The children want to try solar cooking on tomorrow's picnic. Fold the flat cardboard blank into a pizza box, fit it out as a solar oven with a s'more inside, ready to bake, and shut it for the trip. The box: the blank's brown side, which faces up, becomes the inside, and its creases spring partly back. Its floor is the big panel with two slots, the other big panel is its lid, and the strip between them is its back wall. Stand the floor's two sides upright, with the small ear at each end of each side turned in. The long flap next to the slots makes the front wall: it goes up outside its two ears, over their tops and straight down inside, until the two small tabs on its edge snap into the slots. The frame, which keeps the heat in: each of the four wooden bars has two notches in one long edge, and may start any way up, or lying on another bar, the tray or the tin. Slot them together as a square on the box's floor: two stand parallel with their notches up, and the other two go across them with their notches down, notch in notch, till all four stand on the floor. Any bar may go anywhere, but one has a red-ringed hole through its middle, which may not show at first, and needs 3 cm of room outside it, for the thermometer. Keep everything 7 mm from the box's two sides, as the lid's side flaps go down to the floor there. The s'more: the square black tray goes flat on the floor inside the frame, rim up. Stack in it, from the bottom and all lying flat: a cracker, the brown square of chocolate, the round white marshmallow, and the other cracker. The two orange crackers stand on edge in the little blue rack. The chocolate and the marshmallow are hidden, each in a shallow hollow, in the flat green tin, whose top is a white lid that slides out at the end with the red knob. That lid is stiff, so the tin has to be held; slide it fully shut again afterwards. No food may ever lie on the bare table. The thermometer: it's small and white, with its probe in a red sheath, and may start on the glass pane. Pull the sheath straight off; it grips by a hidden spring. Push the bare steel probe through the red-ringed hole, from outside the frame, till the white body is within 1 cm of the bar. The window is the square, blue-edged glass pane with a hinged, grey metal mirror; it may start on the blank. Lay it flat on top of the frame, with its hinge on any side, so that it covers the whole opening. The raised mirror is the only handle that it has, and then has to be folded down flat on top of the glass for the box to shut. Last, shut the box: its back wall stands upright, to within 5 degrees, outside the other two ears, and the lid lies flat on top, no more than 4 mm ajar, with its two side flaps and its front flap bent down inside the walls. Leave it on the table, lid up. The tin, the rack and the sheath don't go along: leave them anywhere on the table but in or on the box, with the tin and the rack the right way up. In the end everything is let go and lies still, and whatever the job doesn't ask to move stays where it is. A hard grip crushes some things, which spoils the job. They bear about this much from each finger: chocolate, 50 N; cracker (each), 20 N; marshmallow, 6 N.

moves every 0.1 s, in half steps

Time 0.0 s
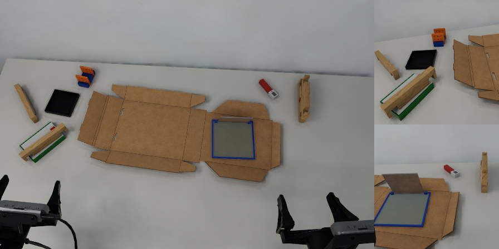C563 R559663292491525596599508507100 L416660300502528596599515493100

R496484506491494487500
R493470512484490475500
R489458521480484465493
R486456527477480459493
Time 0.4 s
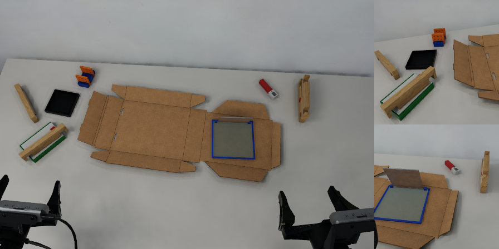C563 R558659294490532594599501511097 L416660300502528596599515493100

R484460535477476457493
R485464539477476457500
R483470545479472459495
R481474549479470459500
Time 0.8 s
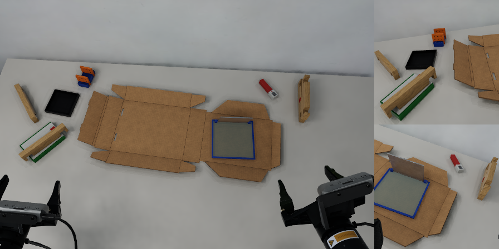C563 R555652301486548586594478527088 L416660300502528596599515493100

R478478556480468463494
R476480560480468467500
R474486564480468467495
R474492566482466469500
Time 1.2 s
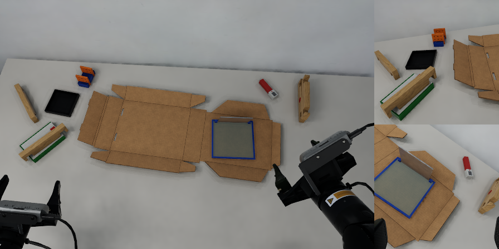C563 R551648311482561577582466546081 L416660300502528596599515493100

R474502568482464469495
R473508570482462469500
R469514570482460473494
R469518570482460473500
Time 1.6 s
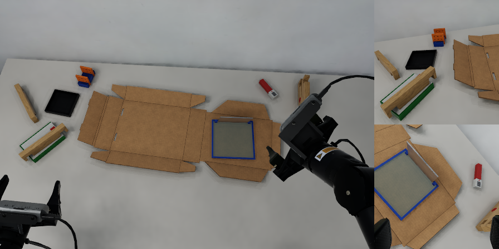C563 R548650321479571567568461563075 L416660300502528596599515493100

R465530570480458475495
R463530571482456477500
R462540569485456479495
R462546567485456481500
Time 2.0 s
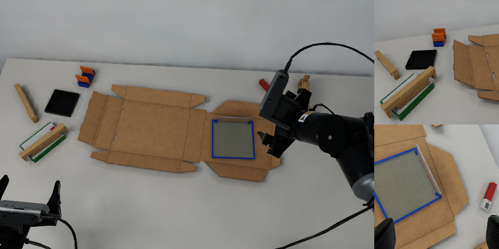C563 R542656335474581552543462582068 L416660300502528596599515493100

R473534544489468489500
R472534538489470491500
R472534536491470491500
R472536538491470491500
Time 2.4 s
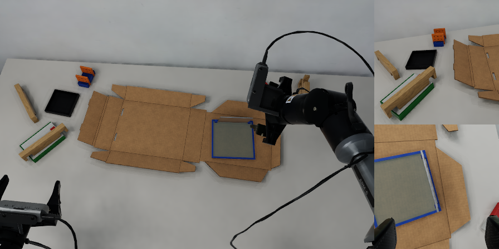C563 R538662342471586543527464590067 L416660300502528596599515493100

R479526521494478494500
R483524515494482496493
R483522515496482498493
R483522517496482498500
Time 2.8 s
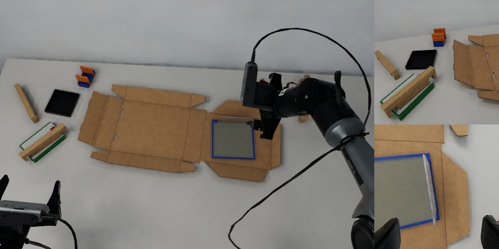C563 R536666346469588537517466593061 L416660300502528596599515493100

R485520513496484498500
R487518511496488498500
R489516509496488498500
R487514509496488498500
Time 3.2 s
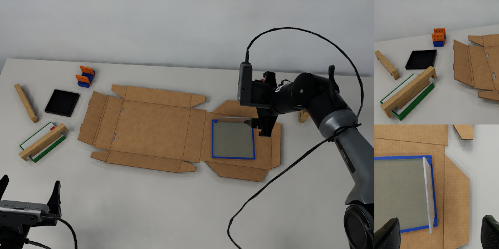C563 R535669348468588534511467594061 L416660300502528596599515493100

R487514509496488498500
R486512507496490498500
R490508503498494500500
R492506499
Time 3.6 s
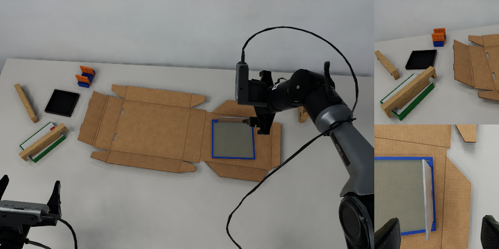C563 R534671349468589532507469595061 L416660300502528596599515493100

R494502498
R494504498
R494504498
R494504498
R494502498
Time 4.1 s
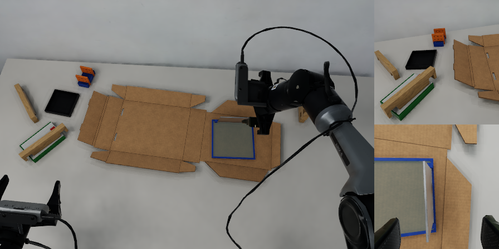C563 R534671349467589532507469595061 L416660300502528596599515493100

R496502498
hold
hold
hold
R492522507500498500484
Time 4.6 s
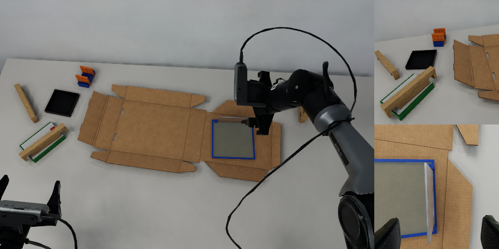C563 R533672349467589531506469595057 L416660300502528596599515493100

R487546511500498500484
R483558515500498500479
R485558517502500500485
R489550515502500500493
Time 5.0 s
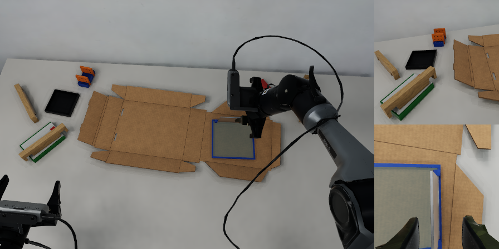C563 R530680350466590529504471595032 L416660300502528596599515493100

R493540512
R497532510
R499526508
R500520506
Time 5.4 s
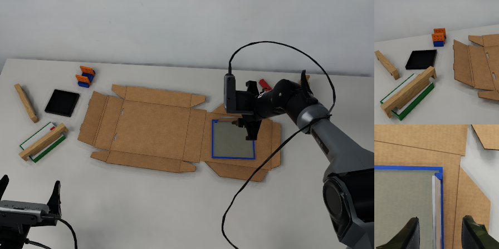C563 R529685351466589529504470595032 L416660300502528596599515493100

R500518506
R502518506
R502520504
R500520504
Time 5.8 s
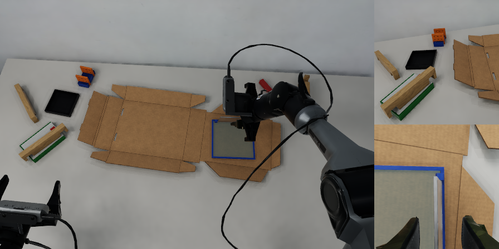C563 R529688352466589529504470595032 L416660300502528596599515493100

R502516504
R502510504
R502504502
R504502502
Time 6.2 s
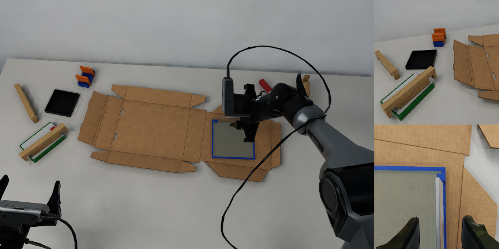C563 R529689352466589529504470595032 L416660300502528596599515493100

R504504502
R504504502502502498468
R502502502502502498468
R502500502502502498484
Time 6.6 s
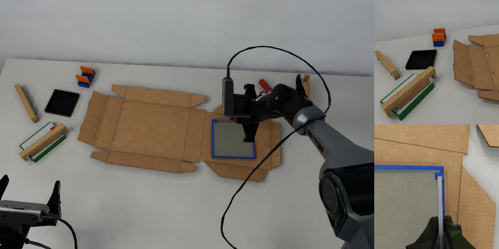C563 R529689352466589530504469595003 L416660300502528596599515493100

hold
hold
hold
hold
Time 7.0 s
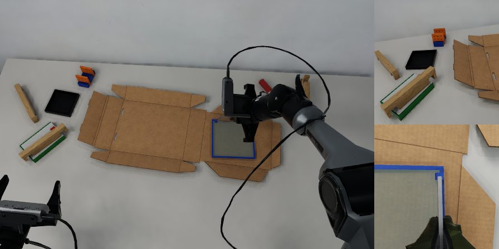C563 R529689353467589531505469595003 L416660300502528596599515493100

hold
hold
hold
R502486498
R502470498
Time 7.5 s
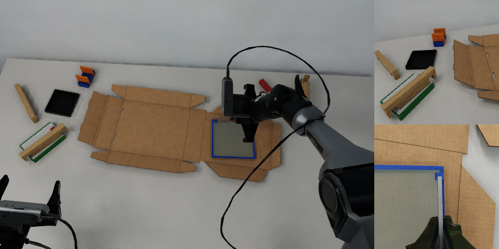C563 R529689352467589531505469595003 L416660300502528596599515493100

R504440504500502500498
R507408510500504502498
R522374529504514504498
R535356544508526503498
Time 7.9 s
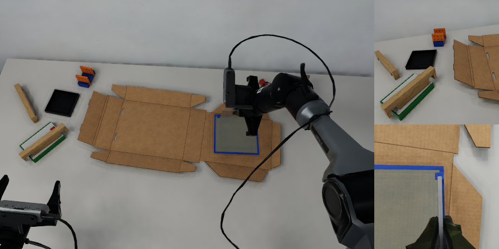C563 R530679354469590530507471595003 L416660300502528596599515493100

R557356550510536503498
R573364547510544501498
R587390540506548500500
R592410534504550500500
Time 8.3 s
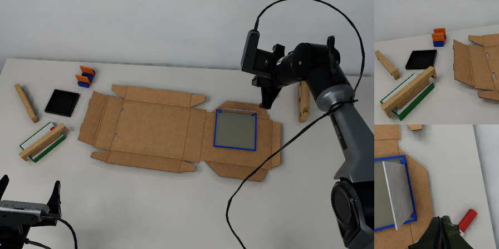C563 R541660362479589541529466589000 L416660300502528596599515493100

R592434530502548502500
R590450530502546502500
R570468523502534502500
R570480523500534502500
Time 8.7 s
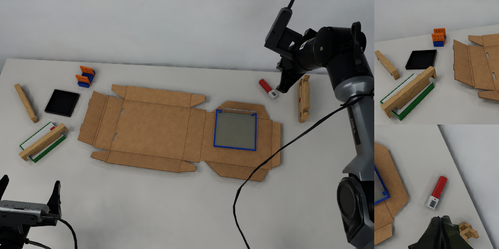C563 R554652367489588547549464579000 L416660300502528596599515493100

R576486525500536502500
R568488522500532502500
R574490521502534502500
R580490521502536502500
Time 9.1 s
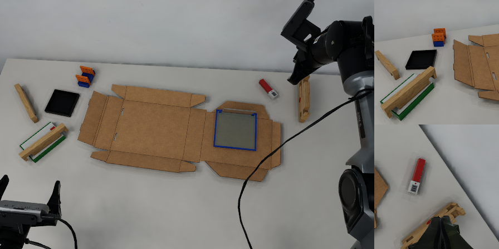C563 R565651371498587549563463569000 L416660300502528596599515493100

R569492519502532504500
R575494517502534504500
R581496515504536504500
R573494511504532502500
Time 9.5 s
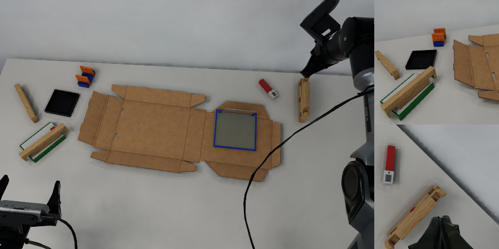C563 R576651374506587549575463555000 L416660300502528596599515493100

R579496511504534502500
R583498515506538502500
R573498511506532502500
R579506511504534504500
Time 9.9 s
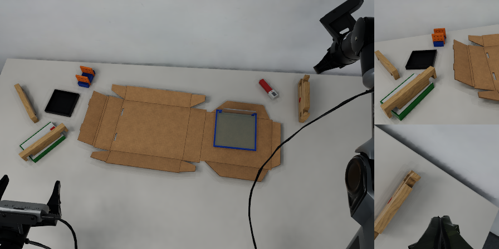C563 R588653375515586548584463540000 L416660300502528596599515493100

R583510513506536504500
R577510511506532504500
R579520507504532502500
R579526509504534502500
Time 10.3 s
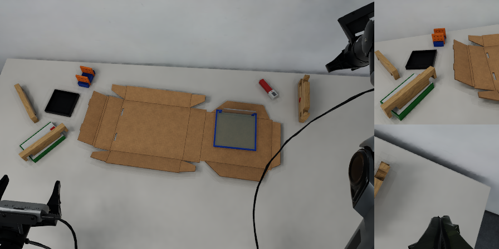C563 R600658376523587544590464524000 L416660300502528596599515493100

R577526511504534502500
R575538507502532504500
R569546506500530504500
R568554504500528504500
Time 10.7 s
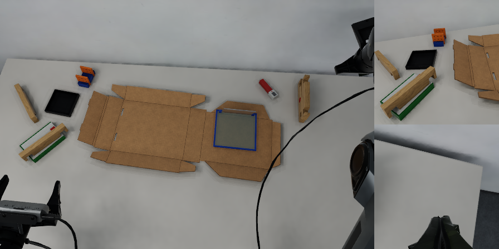C563 R610666376528588538594466509000 L416660300502528596599515493100

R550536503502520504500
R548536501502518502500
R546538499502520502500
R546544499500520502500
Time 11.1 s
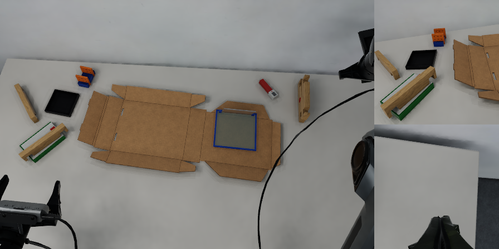C563 R616673375531589535595467500000 L416660300502528596599515493100

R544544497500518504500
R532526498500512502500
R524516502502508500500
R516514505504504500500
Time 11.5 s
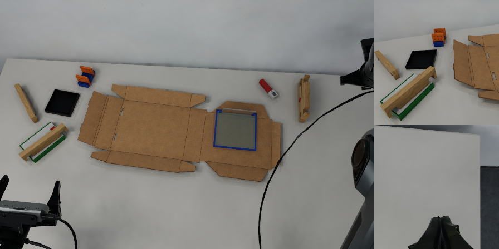C563 R620681374532590530595469494000 L416660300502528596599515493100

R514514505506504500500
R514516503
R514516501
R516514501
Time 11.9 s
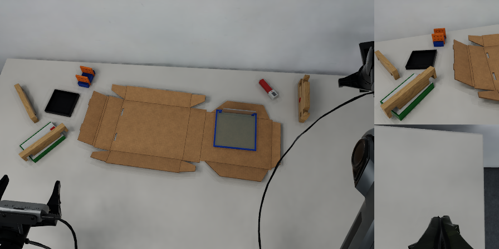C563 R620684374532590531595469492000 L416660300502528596599515493100

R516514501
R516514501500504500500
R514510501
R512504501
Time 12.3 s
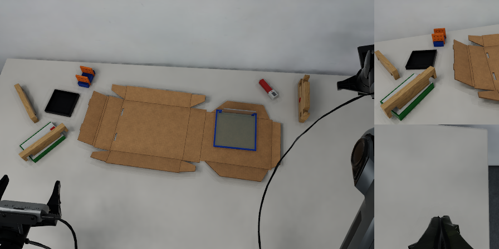C563 R621688374532590530595469492000 L416660300502528596599515493100

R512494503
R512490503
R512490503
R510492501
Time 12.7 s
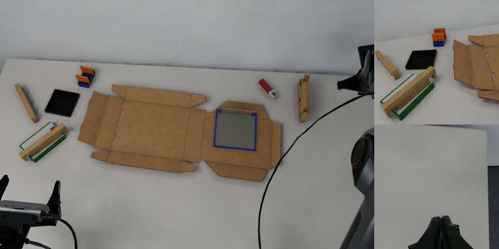C563 R621687374532590530595469492000 L416660300502528596599515493100

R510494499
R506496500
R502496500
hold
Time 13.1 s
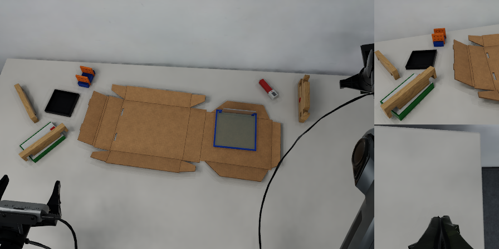C563 R623686375533589531594469491000 L416660300502528596599515493100

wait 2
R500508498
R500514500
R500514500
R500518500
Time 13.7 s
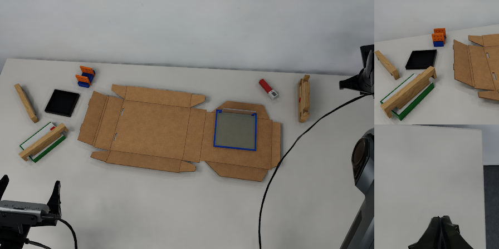C563 R623687374532590530595469491000 L416660300502528596599515493100

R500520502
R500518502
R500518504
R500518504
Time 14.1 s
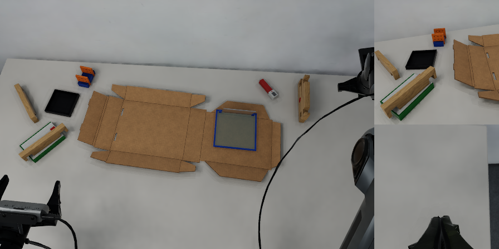C563 R622690374532590529595469491000 L416660300502528596599515493100

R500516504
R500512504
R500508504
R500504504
